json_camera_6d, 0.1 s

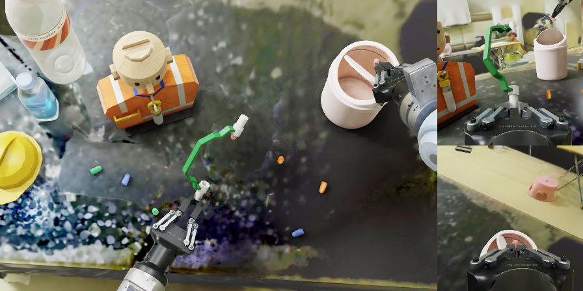R 290 -148 1086, -13 -47 88, 92 -39 -7, 3. L -40 98 1170, 46 -76 46, 86 51 -2, 15. Camera 1231, 0 -31 -95
{"right": {"position": [0.290, -0.148, 1.086], "rotation": [-0.380, -0.792, -0.477, 0.916, -0.395, -0.074], "gripper": 0.003}, "left": {"position": [-0.040, 0.098, 1.170], "rotation": [0.216, -0.402, -0.890, 0.859, 0.511, -0.022], "gripper": 0.015}}

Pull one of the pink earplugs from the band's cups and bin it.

{"right": {"position": [0.308, -0.164, 1.125], "rotation": [-0.462, -0.763, -0.452, 0.876, -0.471, -0.101], "gripper": 0.002}, "left": {"position": [-0.040, 0.098, 1.170], "rotation": [0.216, -0.402, -0.890, 0.859, 0.511, -0.022], "gripper": 0.000}}
